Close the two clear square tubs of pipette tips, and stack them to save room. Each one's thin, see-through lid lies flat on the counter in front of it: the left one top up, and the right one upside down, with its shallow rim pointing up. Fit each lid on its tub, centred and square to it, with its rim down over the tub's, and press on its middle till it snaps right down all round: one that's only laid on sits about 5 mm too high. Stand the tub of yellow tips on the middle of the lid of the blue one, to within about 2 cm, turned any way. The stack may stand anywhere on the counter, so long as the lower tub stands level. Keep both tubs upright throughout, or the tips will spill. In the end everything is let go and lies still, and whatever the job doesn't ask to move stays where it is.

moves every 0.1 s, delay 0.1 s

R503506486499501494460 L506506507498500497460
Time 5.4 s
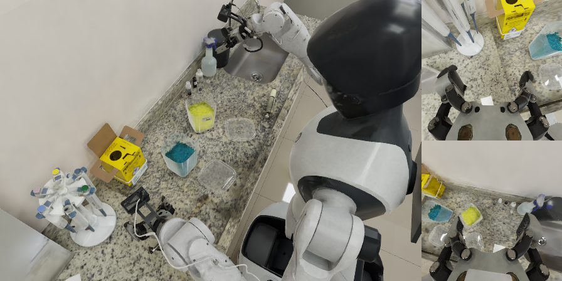C553 R507661498419556519524501597121e619674476 L451693329439560552567503575120e540700257

R506512473497503488460 L512512514496500495460
R503508471498501490460 L512510515496501496460e491483486
R504508472499501492460e500483505 L511509514496502496460e490478482
R506511470498502491460e502480505 L512513513495501496460
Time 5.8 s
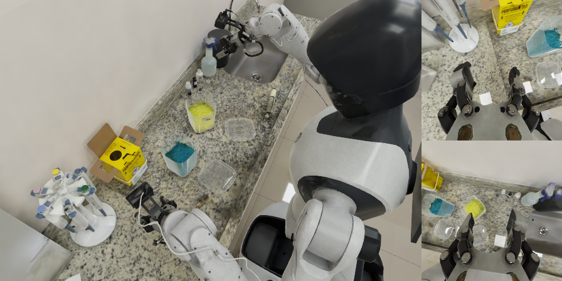C553 R510665489428567519527502596068e616672476 L454697334443566550567501575069e538697255

R508513469499502489470 L513513516496501495470
R505507478499501493485 L510508511497501497486e490483491
R505507479500501493495 L508507510497501497500e488478488
R507512473499502491500 L510511511495501496500
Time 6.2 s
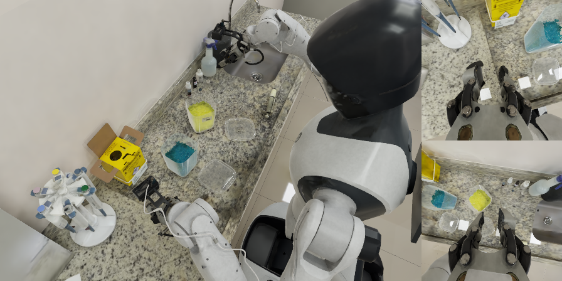C553 R512671477439577519531501595030e616662478 L459702339448572546567501574032e533690252

R507514468499502489500 L512513515496501496500
R505507480500501493500 L508508510498501497500e489486497
R505506481500501493500 L509508511498501496500e487483497
R506513472498502490500 L508510510495500496500
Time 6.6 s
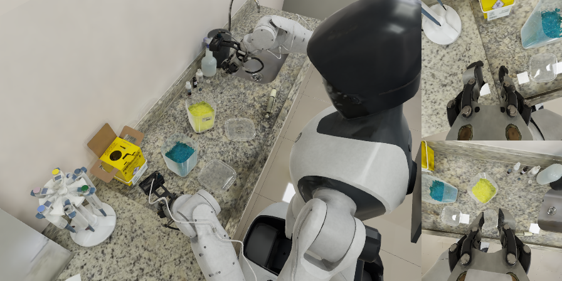C553 R514675468449584518533500594030e615653479 L463705344453576544568500573032e529686252

R506515468499502489500 L511512514495501495500
R504507481500501494500 L507506510498501497500e488490502
R503508482500500494500 L507507510498500497500e488487501
R505514474498502490500e484477493 L507511509495500496500
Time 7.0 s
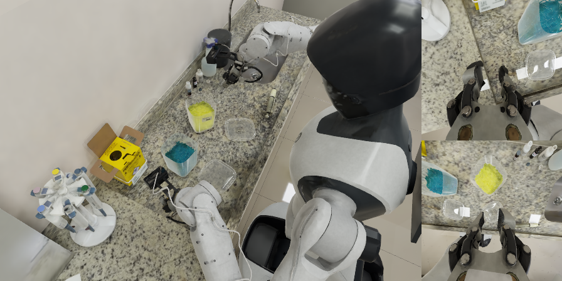C553 R516681457460590517535498594030e610643477 L467709348458581541569499573032e524684254

R505516471498502489500 L511512513496501495500
R504514474498503492500 L511511515496501495500
R505517472497503492500 L511512515496501494500e483491512
R504516475498502493500 L509510513497500495500e483486509
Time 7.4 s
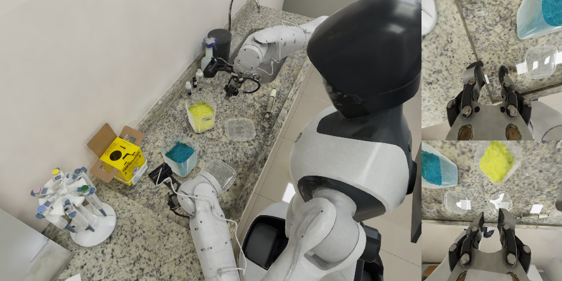C553 R519689443475596512538498592030e603633473 L473715355466587536570498572032e518683260

R503516477499503495500e493433470 L506510509495500497500
R504517479501505495500e490440468 L510512512495501495500
R505516483501504496500e489461474 L509510513497501495500
R504517483501503498500 L508509512498500495500e488491510
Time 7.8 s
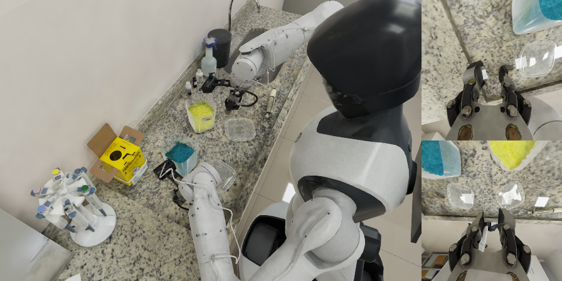C553 R520696433482598510542498591030e598618465 L476719359471591530570498571032e513681265

R503520478499503499500 L510511513498500495500e487488510
R504517483 L505508507497500498500
R502518484499502501500 L507509510499500497500
R501524479497503504500 L509512513500499496500
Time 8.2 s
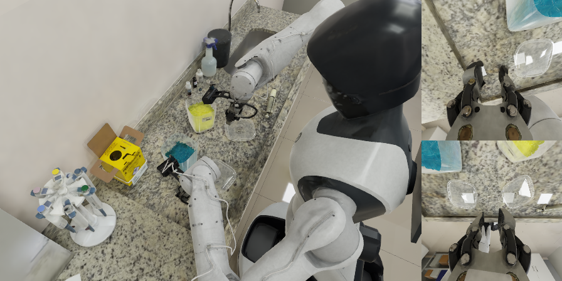C553 R520702425481598508546501589030e593614460 L479723363477593528570496572032e509679268

R504518486 L507509509500499497500e493491505
R503519487498501502500e493502497 L507509508501500497500e493488501
R498524484498503506500e490506499 L504510508501499498500
R501530486498503505500 L508513510503498497500
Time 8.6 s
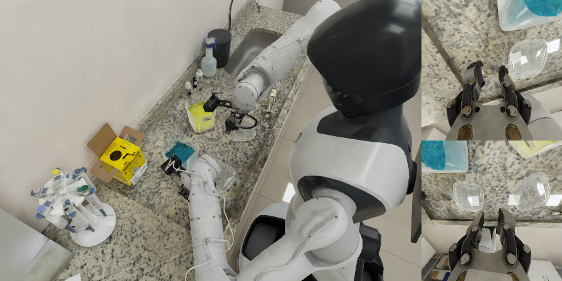C553 R519711419474596506549507587030e590616460 L482727367480594529569492572032e508679270

R501531487497503505500 L511512512505498497500
R499528488496503505500 L510512510505498497500e503505499
R500527489496503505500e489504495 L510510511506498498500e504505498
R499525491496503506500e489498491 L508510508505498499500
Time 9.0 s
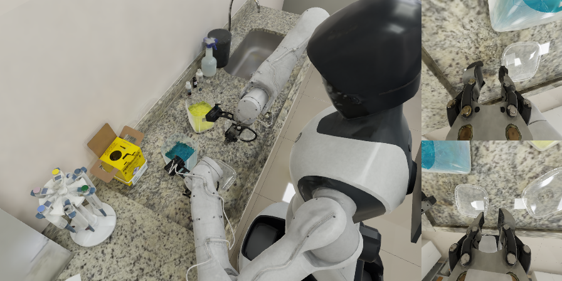C553 R518721414467594503551515584030e586622461 L486731372483592536566484573032e509681271

R500524495499503505500 L509510508505498498500
R499522495498503505500 L508508509506498497500
R501521493497503505500 L508508508507498497500
R501519494497503506500 L507507507506498498500
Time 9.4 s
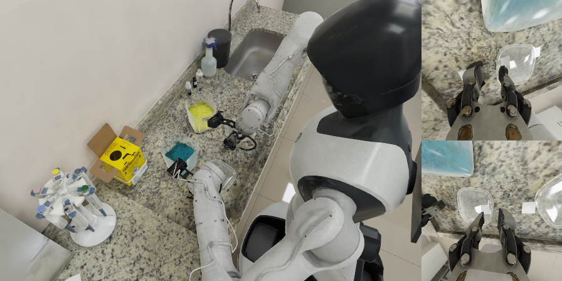C553 R516731411456590502554525581030e582625460 L489735375484588544563475574032e512685270

R501518494496503505500e494513502 L507506506506498498500
R503512497498502502500e496507500 L505503505504499499500
R502509498499502503500 L504503503503499499500
R500509496498502505500 L503502505505499499500
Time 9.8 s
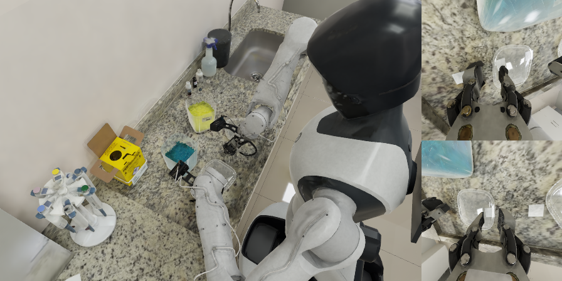C553 R515735410450586500555532578030e580630461 L490737377484586549561470574032e515688268

R502509497498502503500 L504503504504499498500
R502508498498502502500 L503502503503499498500
R501507498498502504500 L502501503504499499500
R501507499498502504500 L502502503504499499500e510509497
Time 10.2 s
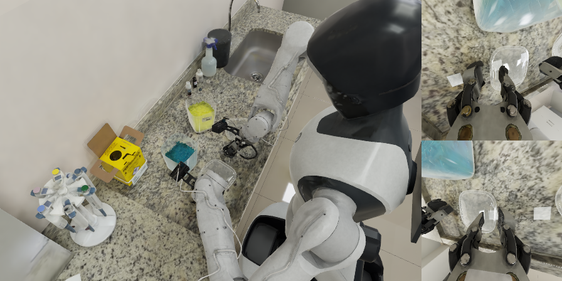C553 R515738409445584500555536575030e579634462 L491738378485584553559465573032e517690267

R502507499497503504500 L503502502505498498500e512510496
R501505499497503506500 L503502503506498498500
R502505499497503506500 L502502502506498498500
R502505499497504505500 L502501501506498498500
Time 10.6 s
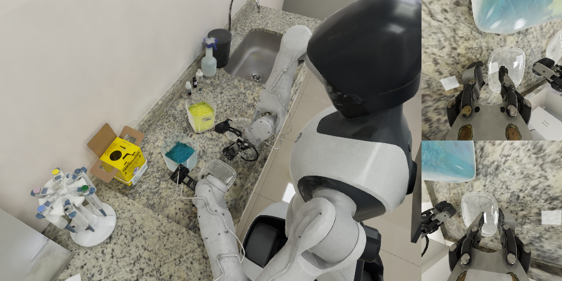C553 R514739408438579499554544572030e580638463 L492739379486580558556458571032e521693265

R503504499498502503500 L501500500504499499500
R503502499
hold
hold
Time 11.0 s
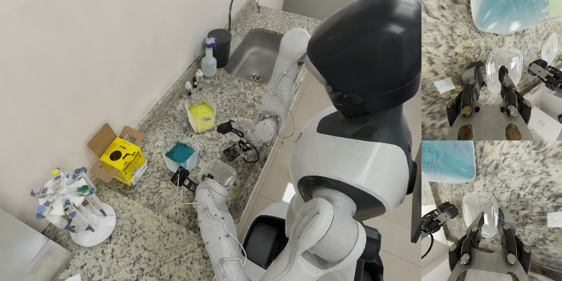C553 R515740408435576498554547569030e580641464 L492739379486577562555454570032e524694264

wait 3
R502506501 L501505501
R503512501500500499500 L502510501
R501512500 L503512502
R498508498 L503510503
R496504496 L504505504
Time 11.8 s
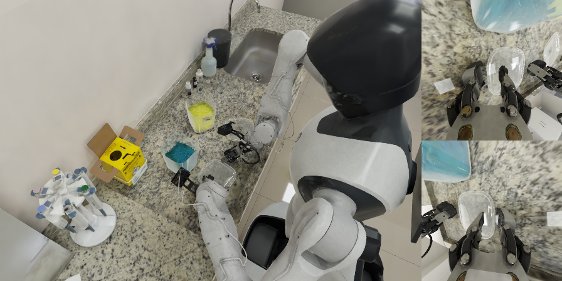C553 R515744408436577499555547569030e579642464 L493742380486577562555454570032e524695264

R495501495 L505503505
R494500494 L505501506
R495500494 L505500506
R497500496 L503500504
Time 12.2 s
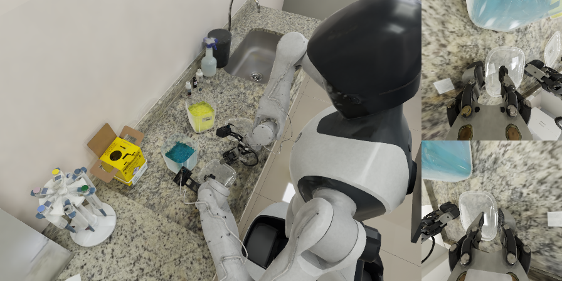C553 R514745406436577498555547569030e577643462 L494743381486577562555454570032e524696265

R498500498 L502500503
R498495498 L503495502
R498490498 L503491502
R498479498 L503481502
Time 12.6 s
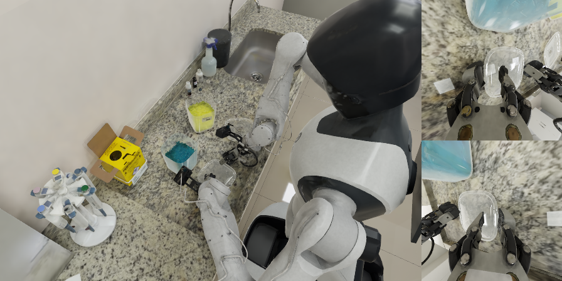C553 R514744406437577499555546570030e578642462 L494741381485577562555455570032e524695266

R498471498 L502473502
R497461498 L501462503
R498454498e520480509 L502455503
R497448499e523480510 L501449503
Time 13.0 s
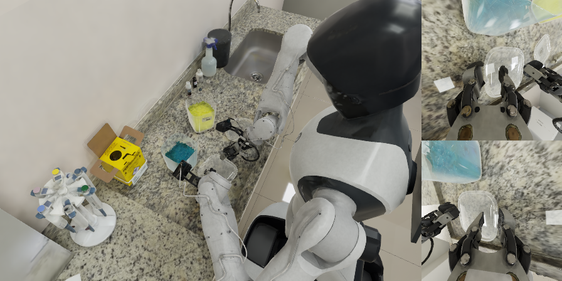C553 R514730406437578499555545570030e582635464 L495728382486578561554454571032e520692267

R497446498 L501448502e486491508
R490447500 L494449505e485492513
R484450503 L488452508
R475462507 L480464511501499501500
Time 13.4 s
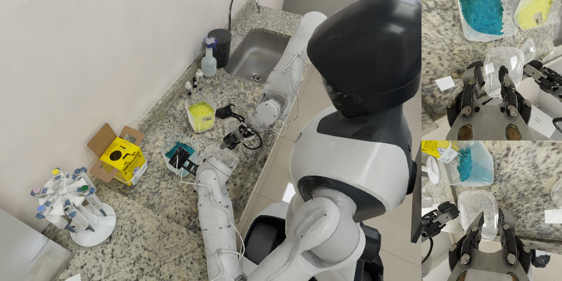C553 R512711407438578499555545570030e590627466 L492708382486578561555455570032e514688270

R469473510500499502500 L475476512
R469485511 L475488512
R469491511 L475495512
R471496509 L477500511500499499500
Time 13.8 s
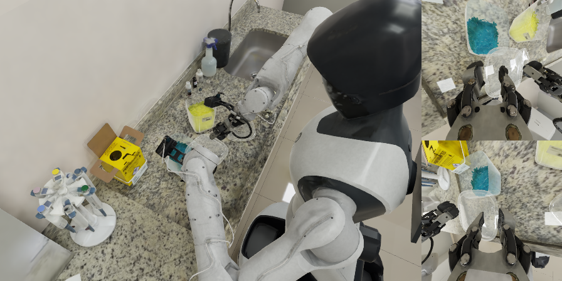C553 R500704411437577498554546570030e590624465 L481702386484577562554455571032e509684276

R473499509500499501500 L478501511
R475500508 L480501511
R476500508 L481501511
R478500507 L482501510
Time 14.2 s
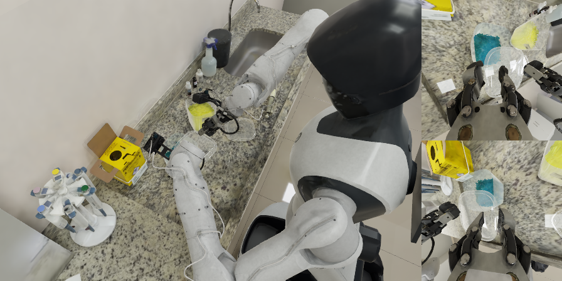C553 R490704415436577498553546571030e587624463 L471702390483577561553455571032e506683282

R479500506500499500500 L483501509500499499500
R481500505 L485501508
R482500505 L487501508
R484502504 L488502508
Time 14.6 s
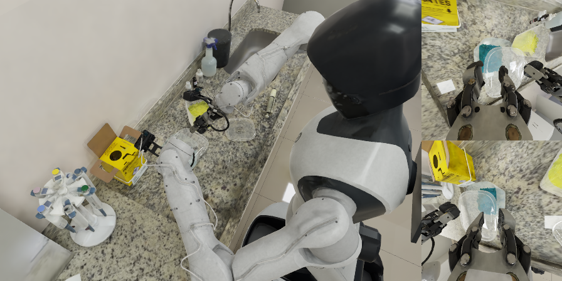C553 R482704418436577497553546571030e583625461 L464702393483577561552454572032e504682286

R486502504499499501500 L490503508e495493507
R492502501 L495502506e496494503
R493502500e495498495 L497503504
R493503499e494498494 L496504504
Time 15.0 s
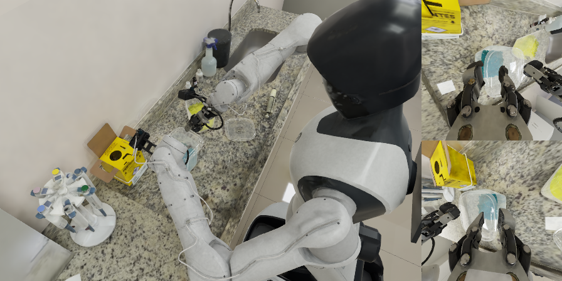C553 R478706420436577496552547571030e581626460 L460703394483577561552454572032e503680288

R494502501 L498503504
R495502500 L499503504
R495503500 L498504504
R496503500 L499504504
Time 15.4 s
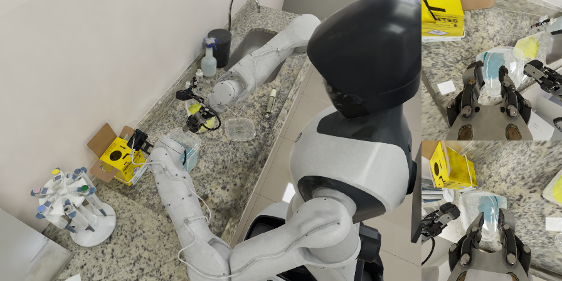C553 R476706420436577497552547571030e580626458 L458704395483577561552454572032e503680289

R496503500 L499503504
R496503499 L499503504
R497502499 L500503504
R498501499 L501502503
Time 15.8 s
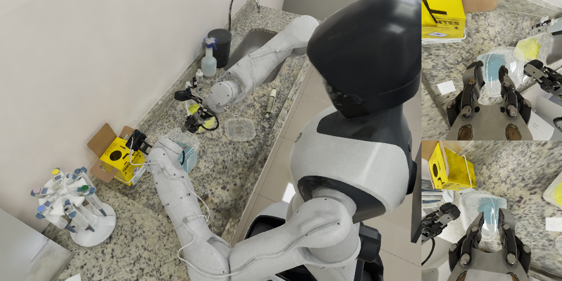C553 R475708421436577497552547571030e579627458 L457706395483577561552454572032e503680289

R499501498 L502501503
R499500498 L502501503
R499500498 L502501503
R499500498 L502501503
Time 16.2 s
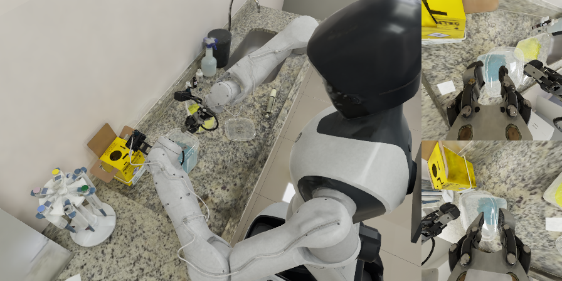C553 R475708421436577497552547571030e578627458 L457706395483577561552454572032e503680290

R500499498 L502500502
R500499498 L502500502
R499499498 L502500502
R500499498 L502500501
R500499498 L502500501
R500499498 L502500501
R500499498 L502499501
R500499498 L502499501
L502500501
L502500501
R500502498500499500500 L503503501500499500500
R501505497501499500500 L504506500
R501507497 L504507500501500500500
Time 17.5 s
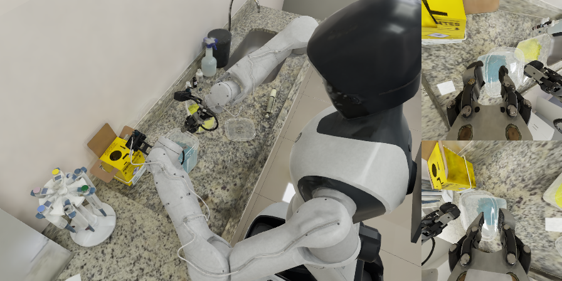C553 R475709421436577497552546572031e578627458 L457707396482577561551455573032e503681290

R501506497 L503507500
R500504497 L503505500
R500503497 L503503500
R500502497 L502502500
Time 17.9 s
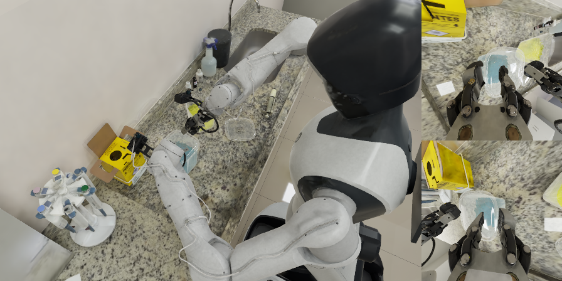C553 R475711421436577497552546572031e578628458 L457709396481577561551454573032e504682289

R500502497 L502501500
R500502497 L503501500
R500501497 L503501500
R502500500 L501500498
R504500502 L499500495
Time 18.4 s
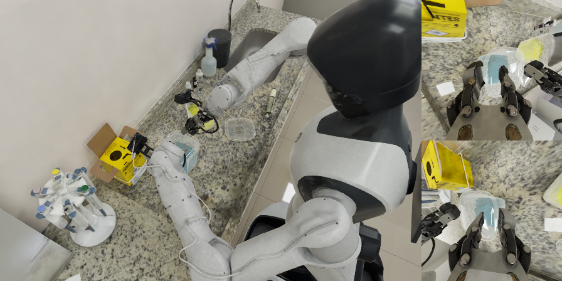C553 R475711421436577497552546572031e578628458 L457709395481577562551454573032e504682289

R506498505 L498497494
R506496508 L496495492
R511492513 L495488494
R516488516 L495483495
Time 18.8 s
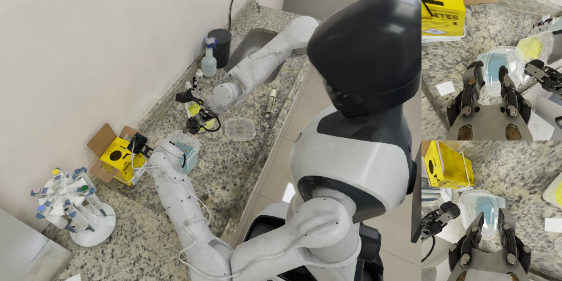C553 R477709422436576495550547572030e581626460 L457707395483577562552453572032e503681289

R519486518 L498481500
R521485518 L500481502
R514491512e517499511 L500488502
R505498507e507503506 L498496499
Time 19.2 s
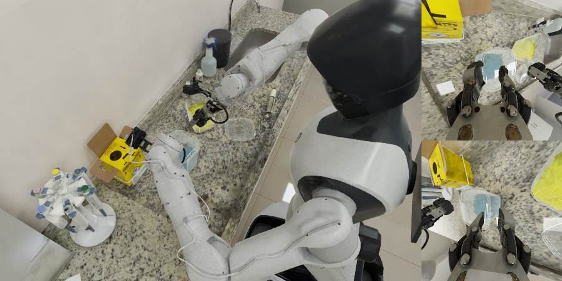C553 R484704427436576496551546573030e588624463 L458700396483576562552453571032e502679289

R502501502 L497501497
R502502503 L497501497
R502502503 L497501497
R502502504 L497501497
R501501503 L497501497
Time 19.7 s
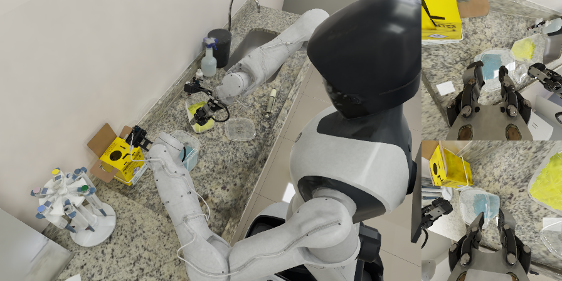C553 R484704427436576496551547572030e589624464 L458700396483576562552453572032e502679290

R500501502 L498501498
L498501498
L498500498
L499500499
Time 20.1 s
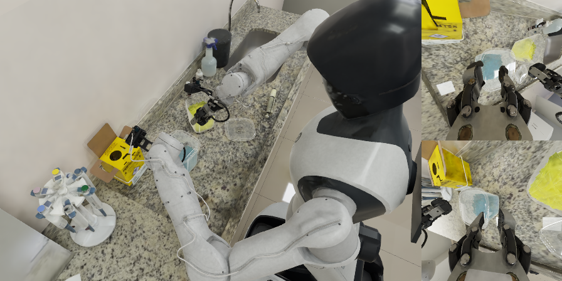C553 R484704427436577496551546572030e589625464 L458700395482577562552454572032e502679290

hold
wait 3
R507496503 L507502510
R513493507 L514503520
R514491508 L522504529
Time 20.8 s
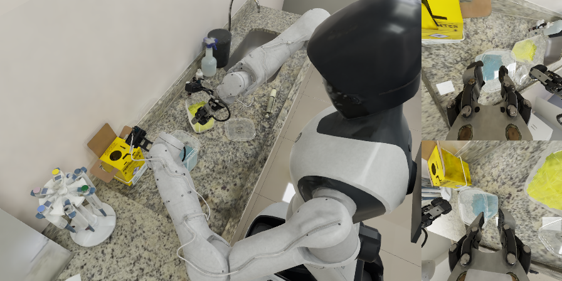C553 R486703429436577497552546572030e591624465 L459701397482577561550454573032e502679291

R513492507 L523503531
R513493505 L520507527
R512493505 L517510522
R510493504 L509513512
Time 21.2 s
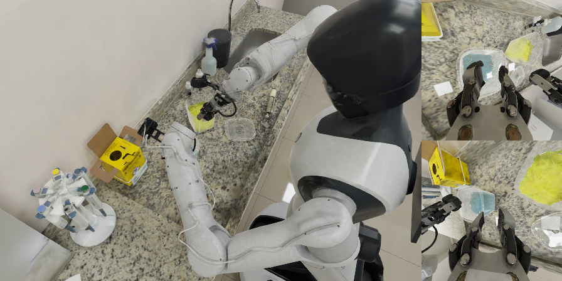C553 R492700432436577497552546572030e597623468 L467704409482577562551454572032e503682298

R509494504 L504515504
R508495503 L501514501
R507496503 L502513501
R505496502 L503511501
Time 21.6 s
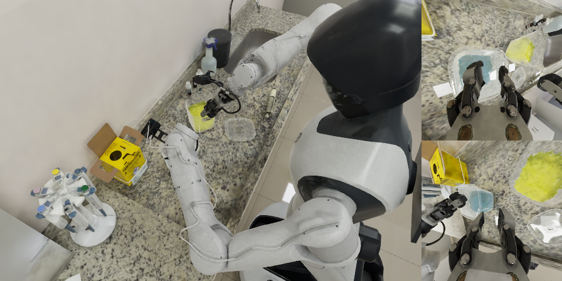C553 R495699434436577497552546572030e601622469 L467708410481576562551454572031e504683299

R504497501 L503507500
R503498500 L503497500
R503499500 L503488500e499499504
R502499500 L503490500e500500504
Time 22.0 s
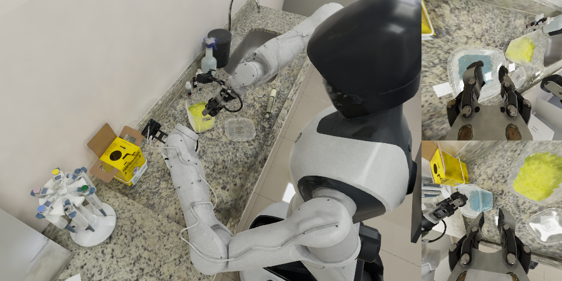C553 R496698434436577497552546572030e603622469 L467707409482577561551455573031e504683299

L502487503
L502486502
L502484502
Re501494497 L502487502
